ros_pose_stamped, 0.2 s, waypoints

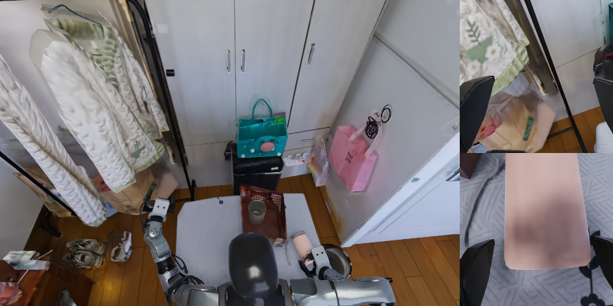R 162 -265 30, 67 17 -72, 23 -97 -1, 81. L 394 316 208, 99 -7 -11, -11 -91 -39, 81. Camera -104 70 1063, 63 -3 -77, -6 -100 -1
right_pose: {position: {x: 0.1616, y: -0.2646, z: 0.0298}, orientation: {x: -0.922, y: -0.108, z: -0.368, w: 0.047}}
right_gripper: {position: 0.0810}
left_pose: {position: {x: 0.3942, y: 0.3157, z: 0.2079}, orientation: {x: -0.723, y: 0.177, z: -0.659, w: 0.110}}
left_gripper: {position: 0.0813}

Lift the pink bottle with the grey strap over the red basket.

right_pose: {position: {x: 0.1687, y: -0.2643, z: 0.0276}, orientation: {x: -0.920, y: -0.112, z: -0.372, w: 0.048}}
right_gripper: {position: 0.0750}
left_pose: {position: {x: 0.3943, y: 0.3157, z: 0.2080}, orientation: {x: -0.723, y: 0.177, z: -0.659, w: 0.110}}
left_gripper: {position: 0.0818}
